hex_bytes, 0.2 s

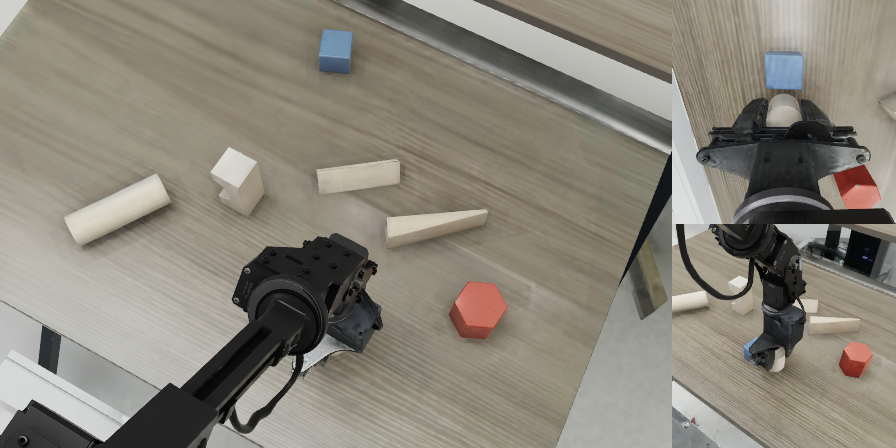R -5 728 197, 0 100 1, 52 0 85, 29. Camera 761, 0 93 37, 100 0 0

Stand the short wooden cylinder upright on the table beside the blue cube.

80080083B800800800FFF
